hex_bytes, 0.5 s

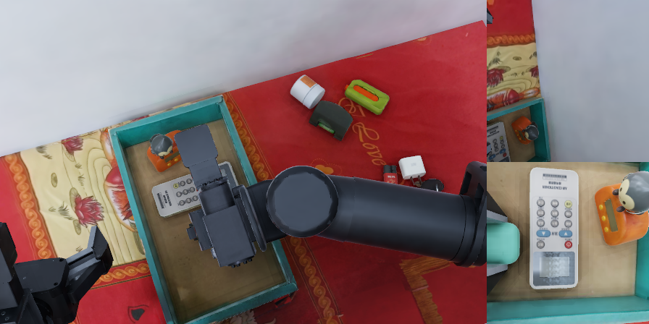R -37 819 208, -9 97 24, 93 0 36, 44. L -228 633 147, -11 59 80, 99 -3 15, 107. Camera 840, 0 94 35, 100 0 0

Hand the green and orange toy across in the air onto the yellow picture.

8037F981480A7FA80C75E800800800800800800000
